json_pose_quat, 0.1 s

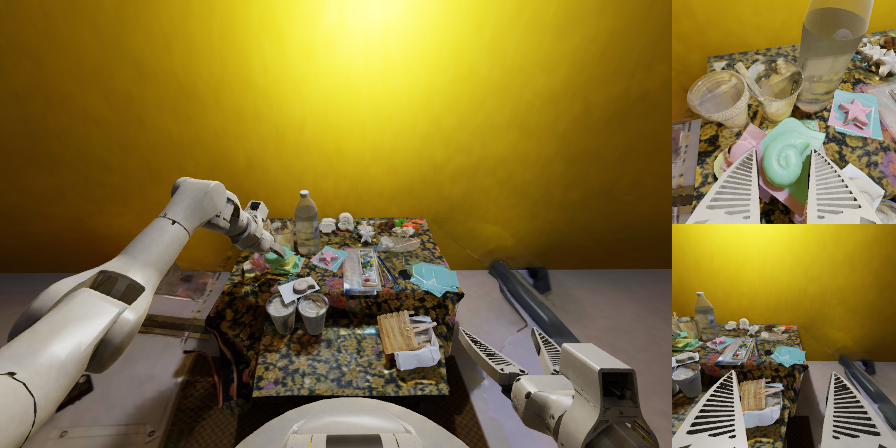R 338 -266 220, 94 -2 -35, -2 -100 1, 119. L 738 239 88, 55 -14 -82, -24 -97 0, 69. Base. Camera 37 24 656, 84 0 -54, 0 -100 -1
{"right": {"position": [0.338, -0.266, 0.220], "rotation": [0.009, 0.822, -0.004, 0.569], "gripper": 0.119}, "left": {"position": [0.738, 0.239, 0.088], "rotation": [0.037, 0.948, -0.114, 0.296], "gripper": 0.069}, "base": [0.000, 0.000, 0.000]}

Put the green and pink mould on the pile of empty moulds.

{"left": {"position": [0.741, 0.244, 0.089], "rotation": [0.034, 0.947, -0.109, 0.300], "gripper": 0.064}}
